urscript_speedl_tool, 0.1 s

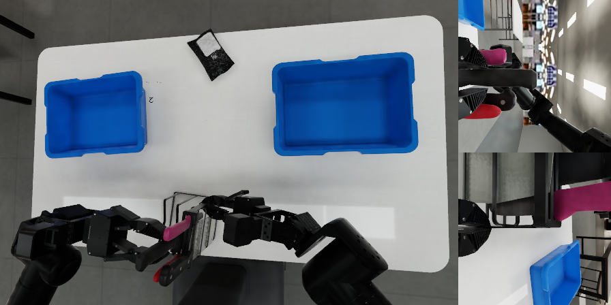R -160 602 -101, -87 48 9, 10 0 99, 2. L -200 431 -148, 99 -10 -13, -13 1 -99, 27. Camera 702, -18 98 4, 98 18 0

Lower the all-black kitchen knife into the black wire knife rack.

speedl(in_tool([0.000, 0.000, 0.000, 0.00, 0.00, 0.00]), a=5) # right
rq_move(255) # right
speedl(in_tool([-0.074, 0.000, -0.002, 0.00, 0.00, 0.00]), a=5) # left
rq_move(255) # left
